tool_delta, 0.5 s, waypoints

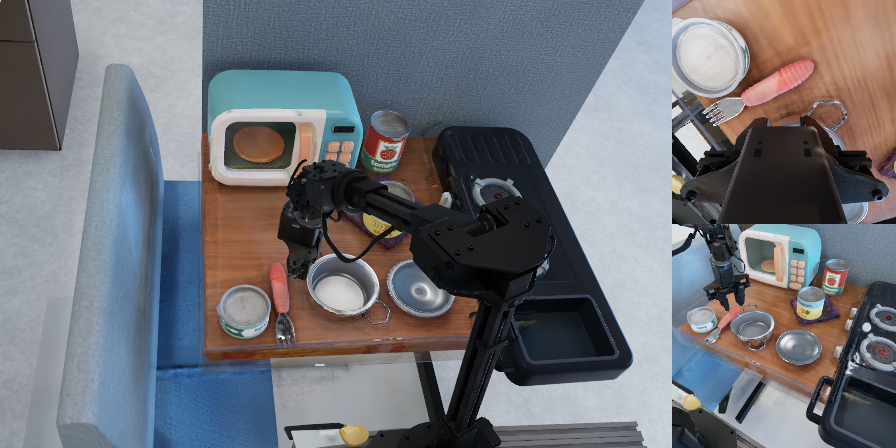R 69 674 499, 0 100 -1, 32 1 95, 24. Camera 743, 13 76 64, 99 -17 0

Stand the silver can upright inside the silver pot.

R559459509499499462502
